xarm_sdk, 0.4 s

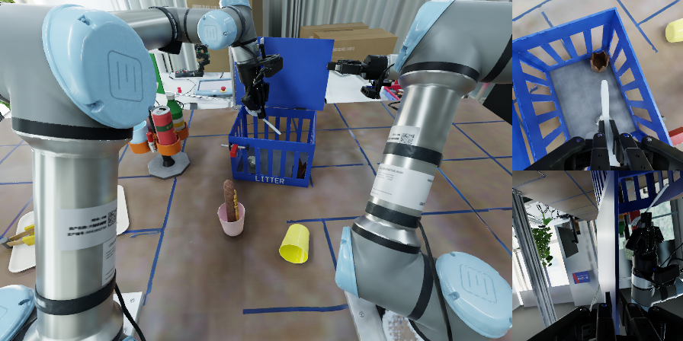R 675 -305 331, 15 99 2, -97 14 20, 13. L 573 -78 225, -15 -21 -97, -83 55 1, 6. Camera -144 -25 651, 73 -3 -68, -6 -100 -2
right.set_servo_cartesian([674.9, -305.0, 330.7, 83.8, 78.2, 165.4])
right.set_gripper_position(134)
left.set_servo_cartesian([572.6, -78.1, 224.7, 179.6, -15.0, -123.6])
left.set_gripper_position(65)

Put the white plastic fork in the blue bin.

right.set_servo_cartesian([675.0, -305.2, 330.6, 83.9, 78.2, 165.4])
right.set_gripper_position(132)
left.set_servo_cartesian([573.3, -77.3, 226.8, 179.7, -14.9, -123.5])
left.set_gripper_position(0)
